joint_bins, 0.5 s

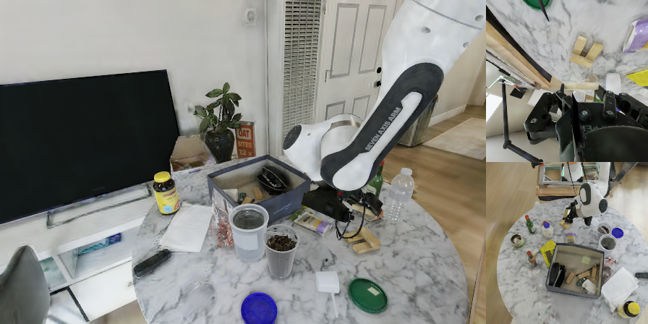R joints 31 26 -23 -127 -23 118 127, 411 -57 130, -41 -56 -72, 91 -31 -28, 75. Camera 247 571 577, 66 -60 -45, -69 -72 -5

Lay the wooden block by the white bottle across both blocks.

137 149 129 134 132 137 170 100
